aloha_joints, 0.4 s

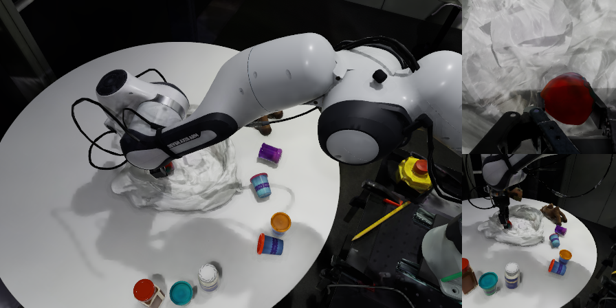R joints 9 64 4 -61 -10 120 -29, 730 126 27, -9 -11 -99, -70 71 -2, 50. Camera 304 468 866, 28 -47 -84, -86 -51 0
[0.152, 1.126, 0.069, -1.063, -0.177, 2.095, -0.502, 0.57]

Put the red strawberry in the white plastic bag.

[0.146, 1.131, 0.084, -1.069, -0.172, 2.108, -0.525, 0.69]
